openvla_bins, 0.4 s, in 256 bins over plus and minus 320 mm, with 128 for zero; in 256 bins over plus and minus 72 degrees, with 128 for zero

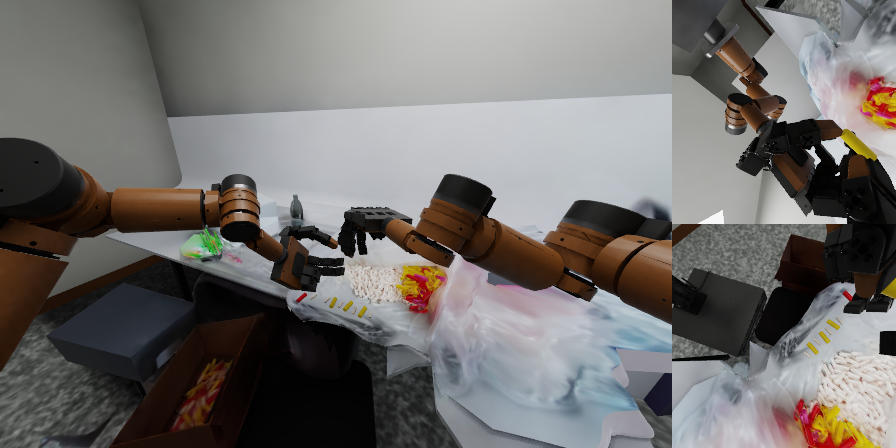R 47 80 680, -31 89 32, -40 18 -90, 28, tips -92 -76 146, -107 -124 141, -63 -118 142, -37 -90 43, -19 -109 34. L 3 95 695, 98 -18 -11, 21 89 39, 61, tips -96 72 151, -111 135 153, -87 154 151, -37 90 42, -19 109 34. Base. Camera 570, 0 -93 -38

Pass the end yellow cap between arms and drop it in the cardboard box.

128 128 128 128 128 128 45 128 128 128 128 128 128 128 128 128 128 128 128 128 128 128 142 124 127 129 128 128 102 128 128 128 128 128 128 128 128 128 128 128 128 128 128 128 128 128 128
